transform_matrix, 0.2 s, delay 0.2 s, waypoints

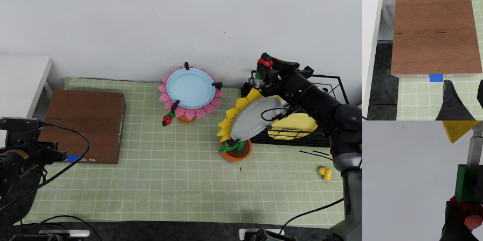R 404 -258 458, 87 44 -22, -45 89 -1, 30. L 236 297 300, 58 1 -81, -4 -100 -4, 29. Camera 5 -2 893, 47 -7 -88, -1 -100 8
right matrix: -0.191 -0.452 0.871 0.404 -0.105 0.892 0.440 -0.258 -0.976 -0.007 -0.218 0.458; gripper: 0.030
left matrix: 0.814 -0.036 0.580 0.236 -0.050 -0.999 0.008 0.297 0.579 -0.036 -0.815 0.300; gripper: 0.029

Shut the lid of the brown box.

right matrix: -0.189 -0.454 0.871 0.404 -0.100 0.891 0.443 -0.260 -0.977 -0.004 -0.214 0.450; gripper: 0.016
left matrix: 0.817 -0.040 0.576 0.236 -0.055 -0.998 0.008 0.297 0.574 -0.038 -0.818 0.299; gripper: 0.030
